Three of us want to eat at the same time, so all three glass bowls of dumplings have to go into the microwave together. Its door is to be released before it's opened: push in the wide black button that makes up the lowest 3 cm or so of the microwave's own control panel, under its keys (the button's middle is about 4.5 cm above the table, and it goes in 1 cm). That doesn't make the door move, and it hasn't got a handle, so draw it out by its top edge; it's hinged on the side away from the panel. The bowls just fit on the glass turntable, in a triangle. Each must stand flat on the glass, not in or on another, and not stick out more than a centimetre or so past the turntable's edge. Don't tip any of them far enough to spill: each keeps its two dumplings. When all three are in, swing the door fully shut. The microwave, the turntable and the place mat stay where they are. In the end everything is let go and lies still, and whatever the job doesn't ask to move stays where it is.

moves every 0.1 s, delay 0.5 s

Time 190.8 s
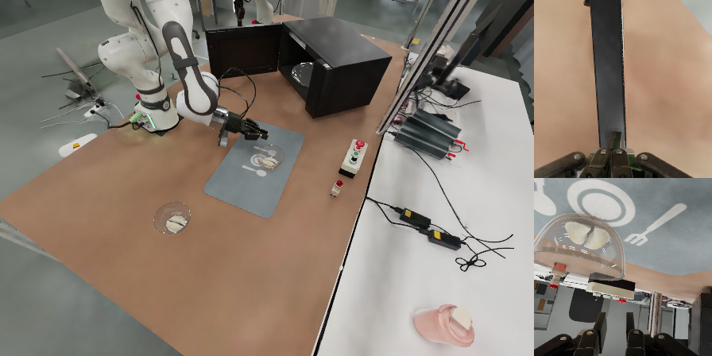C553 R508664425592540501492517598025e407532455 L470621582500600500468500595000e493526698

L500507503
L500507503
R503505500500501500507 L500507503
R507510500500501500507 L500507503
R514520501500501500505 L500507503
R519525501 L500507503
R516524501 L500507503
R511520500 L500507503
R505512500 L500507503
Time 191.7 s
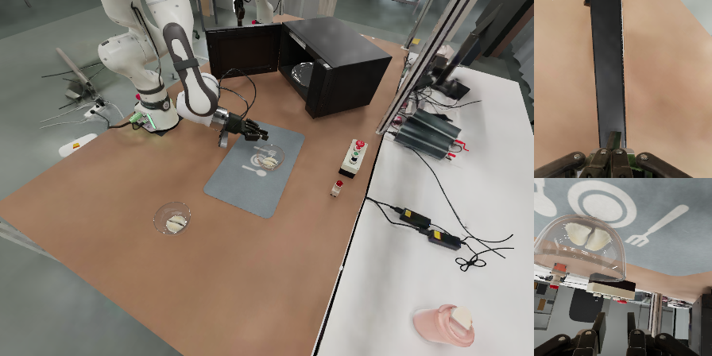C553 R509665425592539501492517598029e409533454 L470621582500600500468500595000e493526698

R503509500 L500507503
R502504501 L500507503
L500507503
L500507503
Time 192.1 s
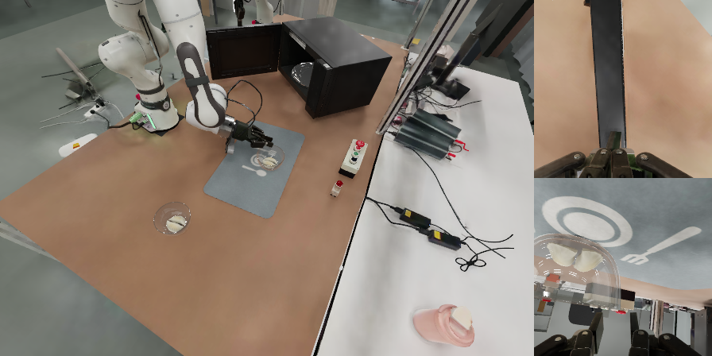C553 R515675425592540500492517598032e418539448 L470621582500600500468500595000e493526698

L500507503
L500507503
L500507503
L500507503
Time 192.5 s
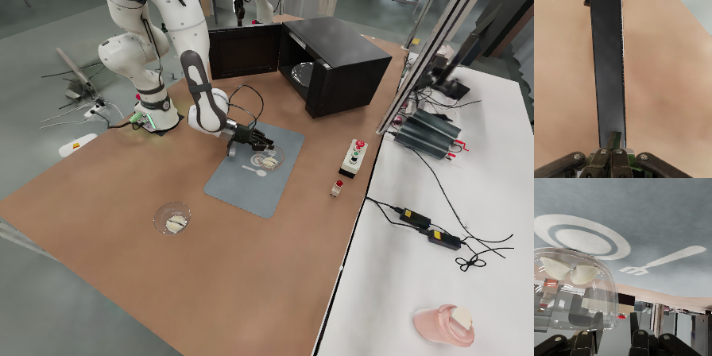C553 R516678425592539500492517598032e421541446 L470621582500600500468500595000e493526698

L500507503
L500507503
L500507503
R500500500500500500468 L500507503
R500500500500500500468 L500507503
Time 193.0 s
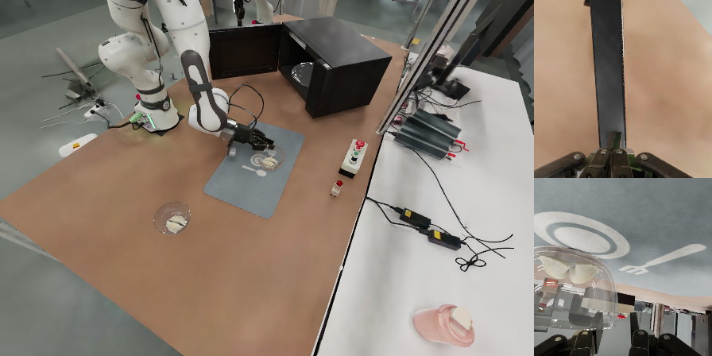C553 R516678426592539500492517598032e421541446 L470621582500600500468500595000e493526698

R499500500500500500471 L500507503
R500500500500500500481 L500507503
R500500500500499500490 L500507503
R500500500500499500494 L500507503
R500494500500500500494 L500507503
R500489500500500500494 L500507503
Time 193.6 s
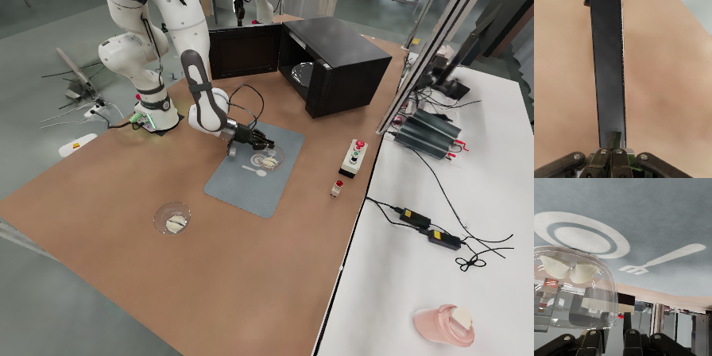C553 R516678426592540500493517598015e421541446 L470621582500600500468500595000e493526698

R501477501 L500507503
R501471502 L500507503
R502462507500498500494 L500507503
R504458513500497500494 L500507503
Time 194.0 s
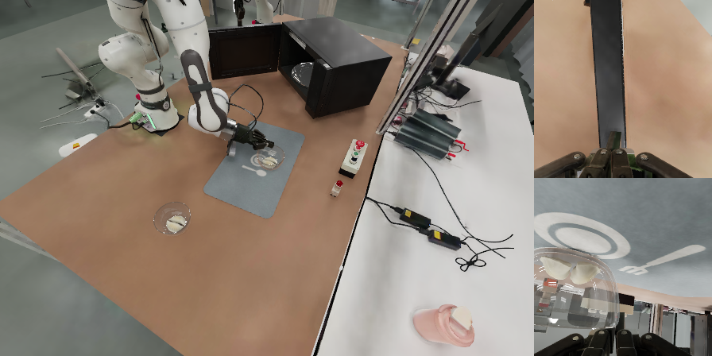C553 R516678425592540500492517598006e420541446 L470621582500600500468500595000e493526698

R511461530500493500494 L500507503
R516468544500489500494 L500507503
R520484556501486500494 L500507503
R521494557500485500494 L500507503
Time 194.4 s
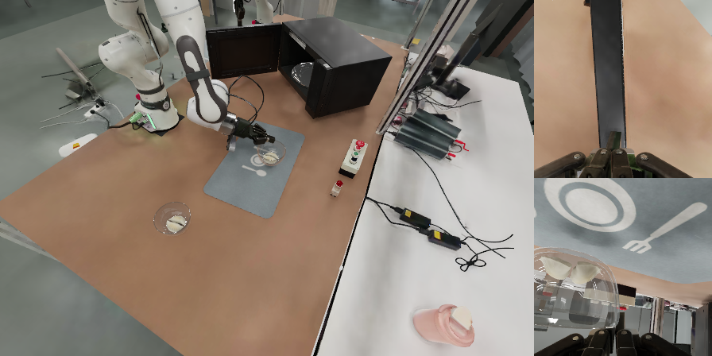C553 R516669426592540500492518598006e415536452 L470621582500600500468500595000e493526698

R520501561500485500494 L500507503
R519502562500485501494 L500507503
R513501562500485501494 L500507503
R510500562500485500494 L500507503
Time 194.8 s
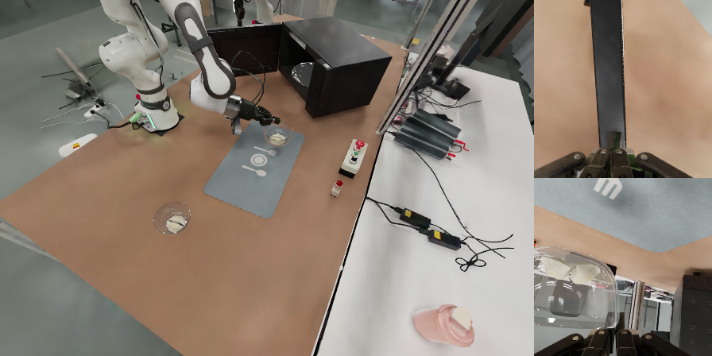C553 R522654441591539512480518596006e407531462 L470621582500600500468500595000e493526698

R506500563500485500494 L500507503
R504501565500485500494 L500507503
R500500564500485500494 L500507503
R496501564500486500494 L500507503
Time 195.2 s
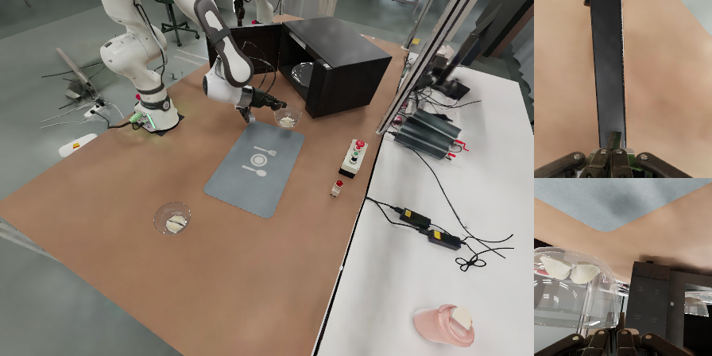C553 R529654468586540532458518589006e410531465 L470621582500600500468500595000e493526698

R491500562500486500494 L500507503
R488500563500486500494 L500507503
R485500561500486500494 L500507503
R484501560500487500494 L500507503
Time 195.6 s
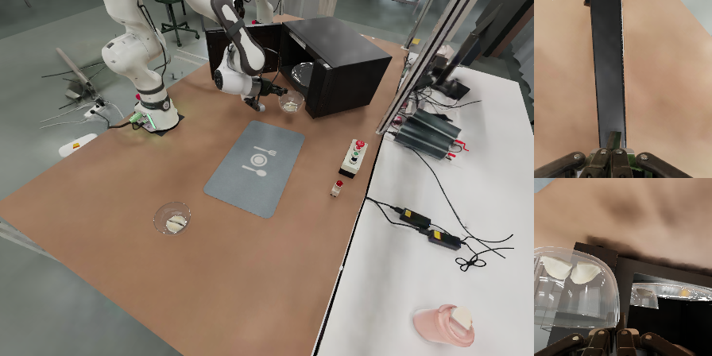C553 R530654496576540551439518577006e414533468 L470621582500600500468500595000e493526698

R486501553500489500494 L500507503
R488500547500490500494 L500507503
R491500535500492500494 L500507503
R493500529500494500494 L500507503
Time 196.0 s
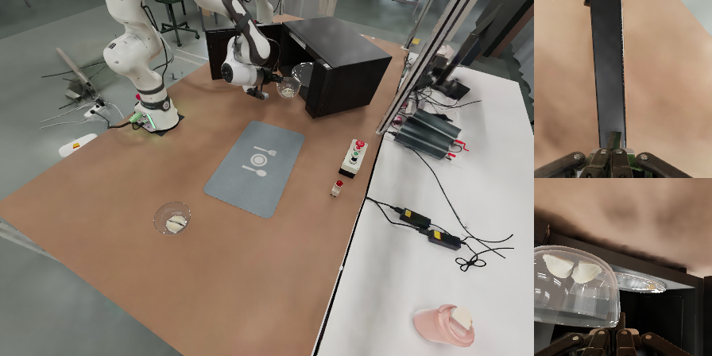C553 R525654524564540566424518563006e416534472 L470621582500600500468500595000e493526698

R496500518500496500494 L500507503
R498499513500497500494 L500507503
R500499504 L500507503
L500507503
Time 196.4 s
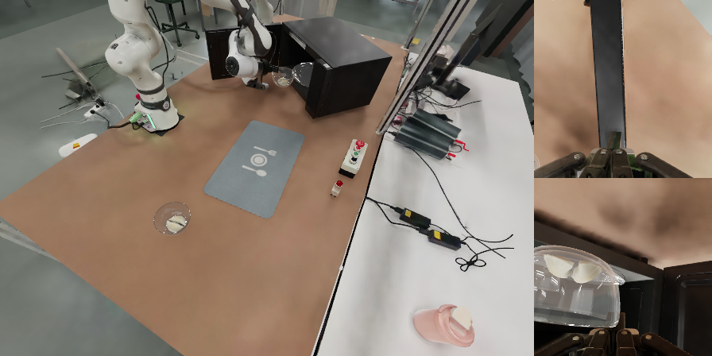C553 R518655546552540575415517550006e419535476 L470621582500600500468500595000e493526698

L500507503
L500507503
L500507503
L500507503
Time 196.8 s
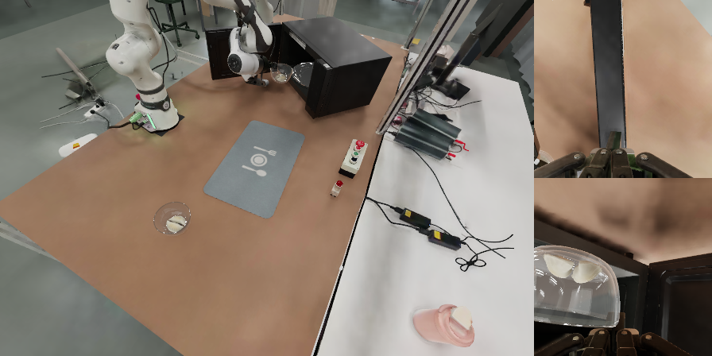C553 R516655553548540578412517545006e420536477 L470621582500600500468500595000e493526698

L500507503
L500507503
L500507503
R505501506 L500507503
R509501511 L500507503
R518502523 L500507503
R524503531 L500507503
R531504540 L500507503
R534506543 L500507503
R536505544 L500507503
R536505544499501499494 L500507503
